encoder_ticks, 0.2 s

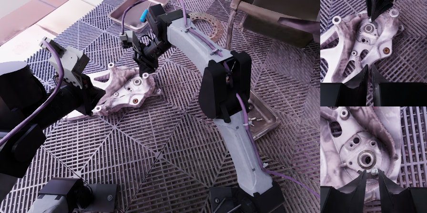R joints 28 150 143 -64 -44 -58, 441 95 70, -13 72 -68, 99 9 -9, 18. L joints -2 45 36 -18 23 11, 275 181 193, 80 -42 -42, -46 -89 1, 5. Camera 46 3 565, 44 2 -90, 2 -100 -1
2363,3760,3670,1323,1545,1391,18,2027,2562,2455,1844,2315,2175,5

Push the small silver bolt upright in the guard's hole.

2356,3785,3766,1267,1526,1382,19,2027,2562,2455,1844,2315,2175,5
